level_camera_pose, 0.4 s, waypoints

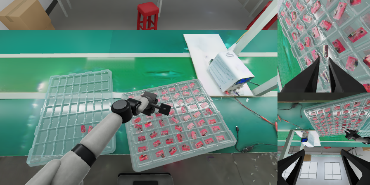R 312 261 -51, 2 81 58, -100 2 0, 89. L 87 550 232, 51 83 22, -32 42 -85, 21. Camera 615, 1 87 49, 100 -1 0
R578565237502581558400502500089 L522638308551583522468542415021

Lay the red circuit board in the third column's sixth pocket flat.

L525643309549585519468538413022
